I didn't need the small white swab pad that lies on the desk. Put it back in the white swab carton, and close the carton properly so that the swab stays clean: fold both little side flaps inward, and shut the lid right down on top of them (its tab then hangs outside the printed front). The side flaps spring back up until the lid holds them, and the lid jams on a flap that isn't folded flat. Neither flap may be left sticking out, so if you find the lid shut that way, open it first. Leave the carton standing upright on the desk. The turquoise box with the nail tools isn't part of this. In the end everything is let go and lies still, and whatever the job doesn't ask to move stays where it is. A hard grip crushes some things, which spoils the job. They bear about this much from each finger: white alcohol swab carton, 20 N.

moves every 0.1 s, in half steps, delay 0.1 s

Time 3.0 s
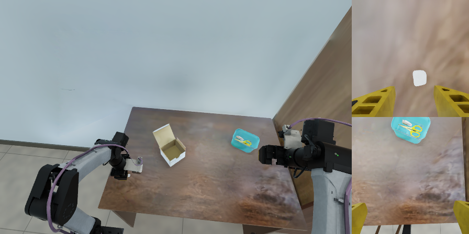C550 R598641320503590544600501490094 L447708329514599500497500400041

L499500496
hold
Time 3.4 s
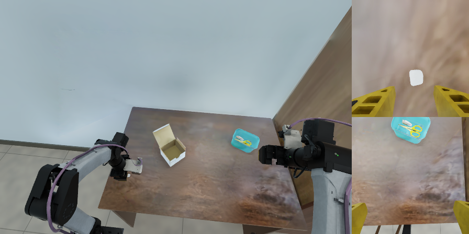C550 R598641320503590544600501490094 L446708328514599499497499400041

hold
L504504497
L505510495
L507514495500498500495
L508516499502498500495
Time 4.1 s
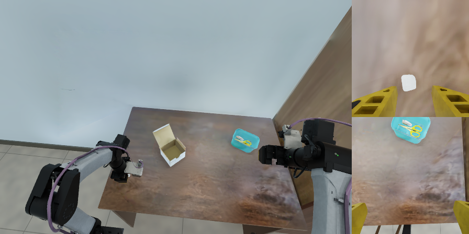C550 R598641320503590544600501490094 L447710325513599496495497400037

L504512512504496499500
L504514512504496499500
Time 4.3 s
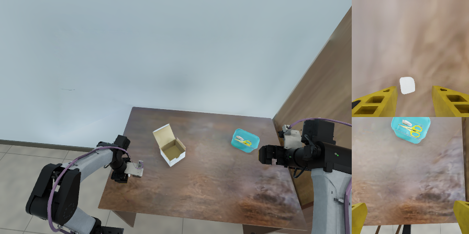C550 R598641320503590544600501490094 L447710325513599496495497400037

L501516510
L501516510506496499500
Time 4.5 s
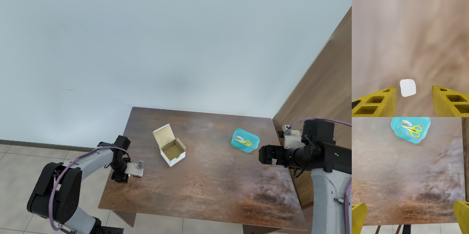C550 R598641320503590544600501490094 L447712325513599496495497400037

L504514512506496499500
L504514514506496499500
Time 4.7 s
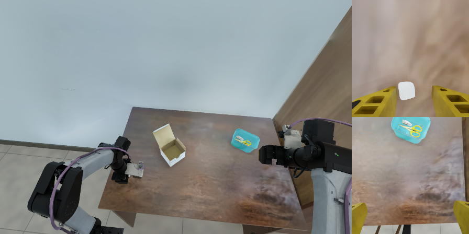C550 R598641320503590544600501490094 L447713325513599496495497400037

L500500500500500500500
hold
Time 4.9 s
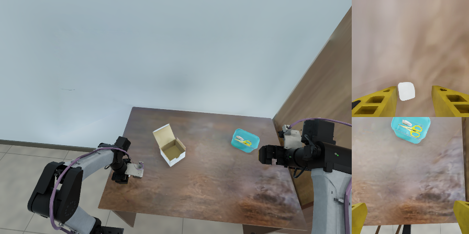C550 R598641320503590544600501490094 L447713325513599496495497400036

L500498500
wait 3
L500498500500500500475
L500498500500500500475
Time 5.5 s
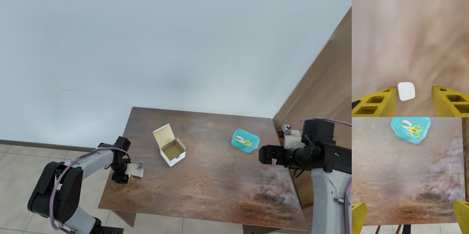C550 R598641320503590544600501490094 L447713325513599496495497400031

L500498500500500500486
hold
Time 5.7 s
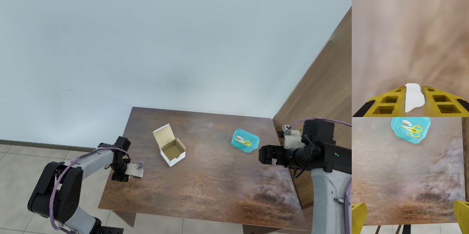C550 R598641320503590544600501490094 L447713325513599496495496400016

hold
hold
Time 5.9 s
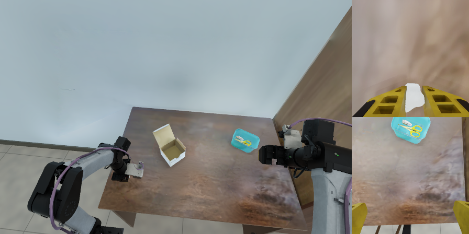C550 R598641320503590544600501490094 L447713325513599496495496400015

L500498502500500500506
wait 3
L500490502
L500482502
L509454509502496500500
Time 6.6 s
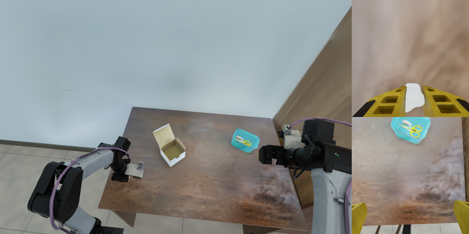C550 R598641320503590544600501490094 L447713324513599495495495400015

L519430517506492499500
L548400535510478499500
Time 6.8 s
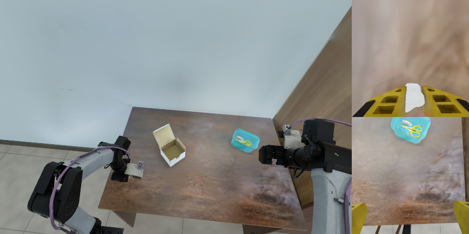C550 R598641320503590544600501490094 L447710325512599494495494400015

L569382542512464496500
L588388549512452498500
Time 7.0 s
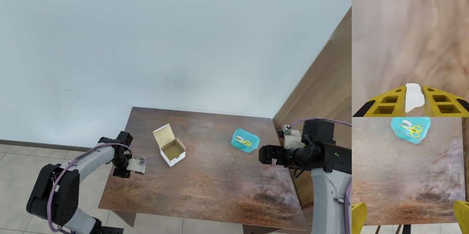C550 R598641320503590544600501490094 L452703328514599497498498400015

L595402551510444499500
L602434558506436499500
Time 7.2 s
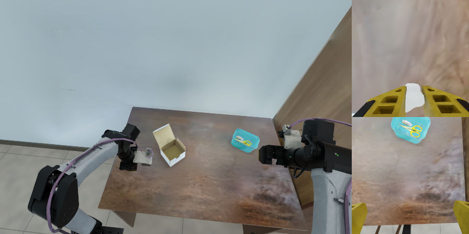C550 R598641320503590544600501490094 L461692333516599504506503400015

L609462567504430499500
L614480574506426499500
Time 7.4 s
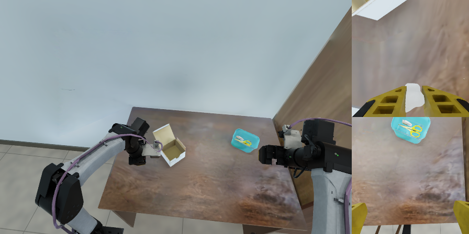C550 R598641320503590544600501490094 L470686337516598508518505402015

L619482579512424498500
L615486582514432498500
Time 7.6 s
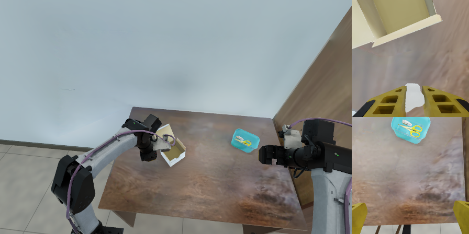C550 R598641320503590544600501490094 L481685342515598510532505405015

L609492581512442498500
L585504570508458499500
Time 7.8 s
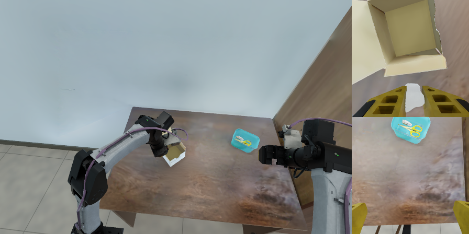C550 R598641320503590544600501490094 L492684348514598514544507411015

L567514559506470501500
L538514541504480501500
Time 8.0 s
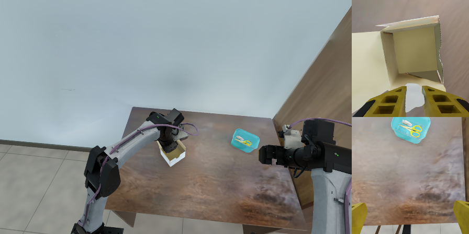C550 R598641320503590544600501490094 L500685353514598517552507415015

L527510530504486501500
L513504520504490501500
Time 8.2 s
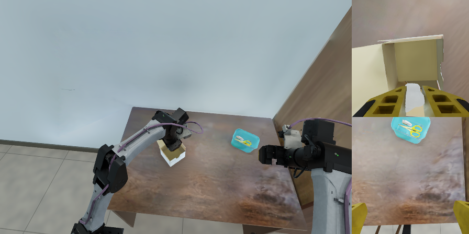C550 R598641320503590544600501490094 L504686355513598517555507417015

L507500519506492501500
L504500516506494501500
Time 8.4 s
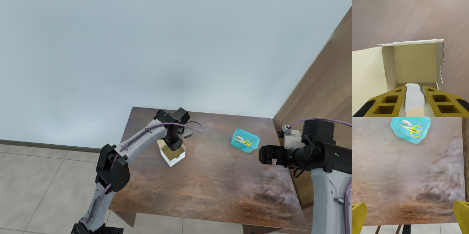C550 R598641320503590544600501490094 L505686356512598517556507417015

L504500516506494501500
L507500517506494499500
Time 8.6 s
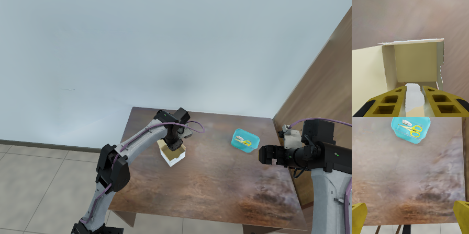C550 R598641320503590544600501490094 L504686355511598516556507417015

L507500517508494499500
L506502515506496499500
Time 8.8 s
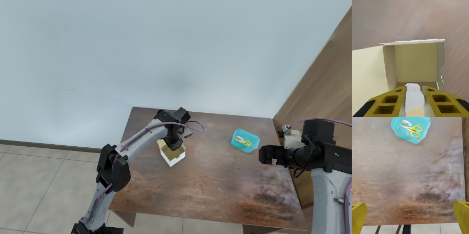C550 R598641320503590544600501490094 L504686356511598517557508418015

L504502512
L503502508
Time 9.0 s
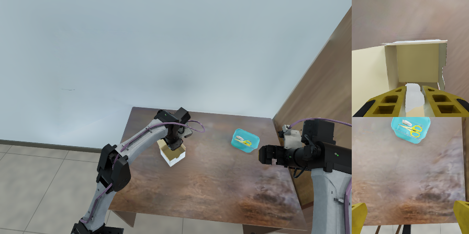C550 R598641320503590544600501490094 L504686356510598518558509419015

L503500506
L503498504
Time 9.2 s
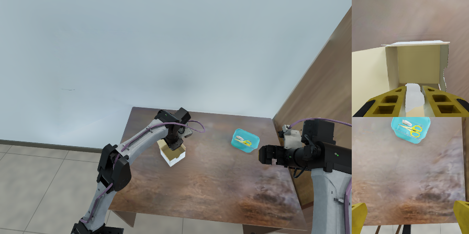C550 R598641320503590544600501490094 L504687357510598518558509419015

hold
hold
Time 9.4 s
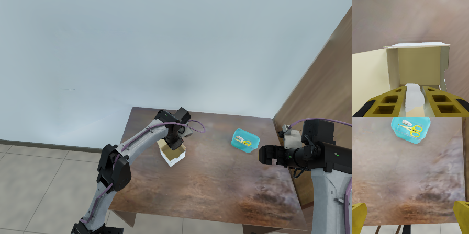C550 R598641320503590544600501490094 L505687357511598519558509419015

hold
hold
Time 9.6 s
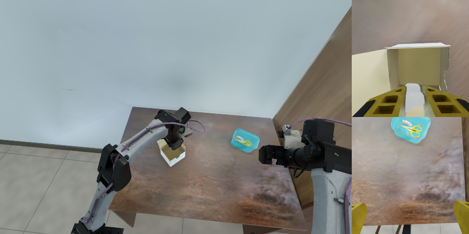C550 R598641320503590544600501490094 L505687357511598519558509419015

L498510498
L496520499
L493542497
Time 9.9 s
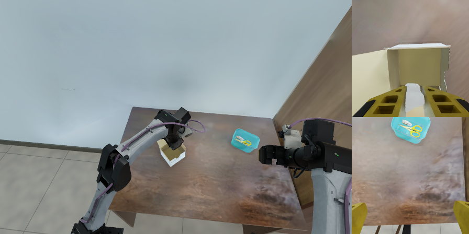C550 R598641320503590544600501490094 L505687358511598519558509419015

L493554497
L498554500
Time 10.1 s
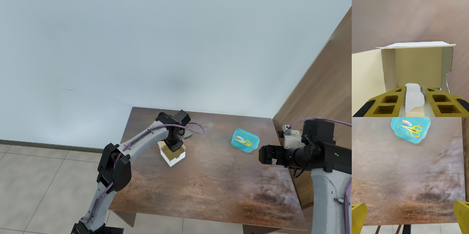C550 R598641320503590544600501490094 L504693357509598517558509419015

L503544506505500495500
L506532511509500493500
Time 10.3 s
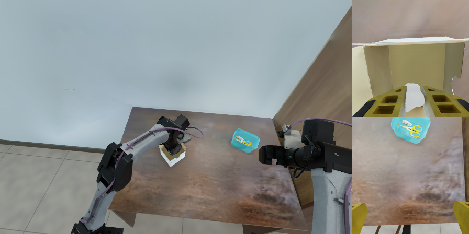C550 R598641320503590544600501490094 L503699356508599515558508419015

L506528511509500493500
L505516509507500493500
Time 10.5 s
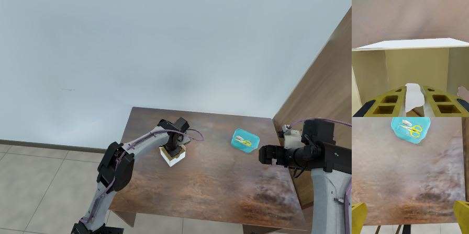C550 R598641320503590544600501490094 L503703356508598516558508419015

L505504509507500493500
L505492509505500495514
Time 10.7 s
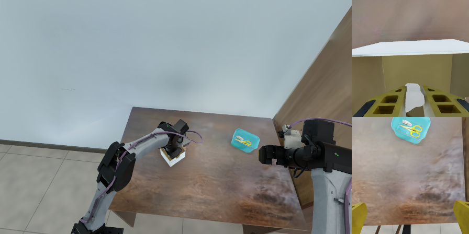C550 R598641320503590544600501490094 L504706356509598517558509419015

L501490506504500497508
R485508506502496500500 L498488502
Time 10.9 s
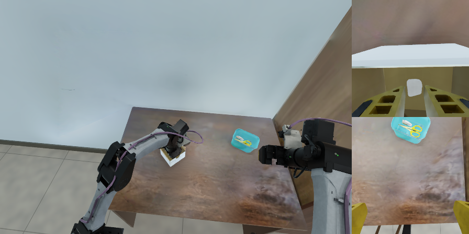C550 R598641320503590544600501490094 L504706357510598518558509419023

R472516512506492501500 L498488502
R433538526512480502494 L498468502
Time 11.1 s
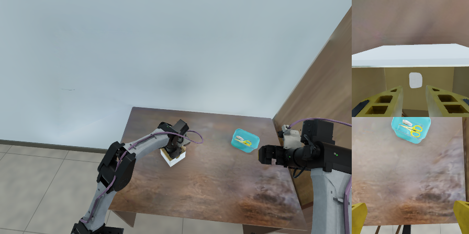C550 R597642320503590544600501491094 L504706357510598518558509419024

R405546539521474503494 L498450502
R380552550529468506492 L498414502
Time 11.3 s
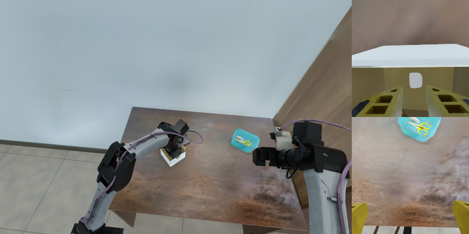C550 R591647321499590544600502498091 L504706357510598518558509419024

R376548563535468507495 L498384500
R377548573540470508492 L482382491505502491500
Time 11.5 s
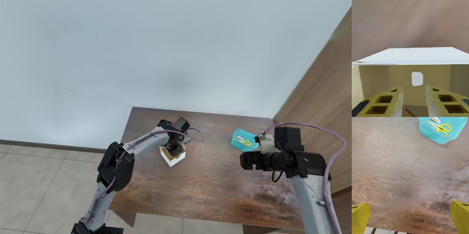C550 R580654323492589546599504510086 L505700358511597520558510419024

R376544579542470510494 L466394477506504485500
R375540581544470510492 L435428455510510470492
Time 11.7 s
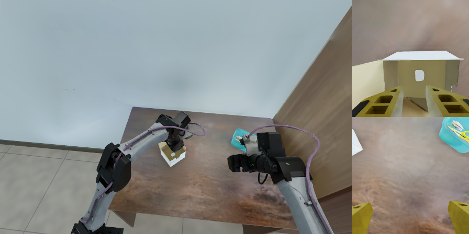C550 R569661327485586549598505521081 L506692359514596522558510419024

R373536584544470512494 L421450447519514451492
R369538586544470512492 L418466454527516435491
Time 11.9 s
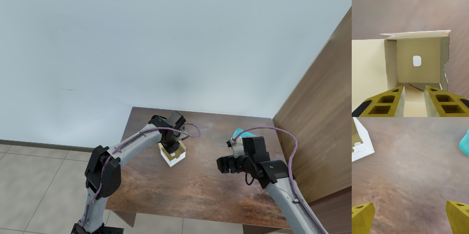C550 R559667330478582553595505531076 L499688352518596522557508419018

R368544589543468514495 L442460474539520423495
R367542587543468514492 L477464493546524416494
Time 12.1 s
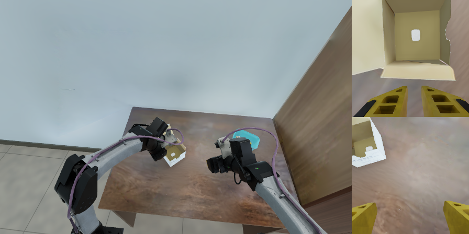C550 R549674335472578556591504541072 L487689346529593524558503419013

R367534585545466516494 L494474499550526416500
R379524585541470514495 L509486503550528416500
